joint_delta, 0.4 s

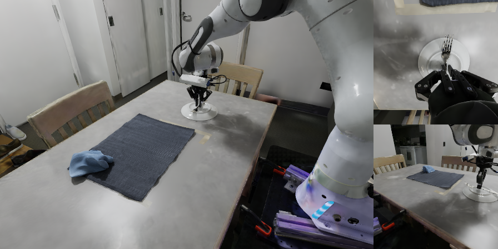R joints -20 43 -12 -98 13 139 49, 573 -348 45, 0 0 -100, 100 1 0, 17. Camera 161 515 569, 40 -72 -56, -87 -49 0

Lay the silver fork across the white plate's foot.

R505454493485489471505554
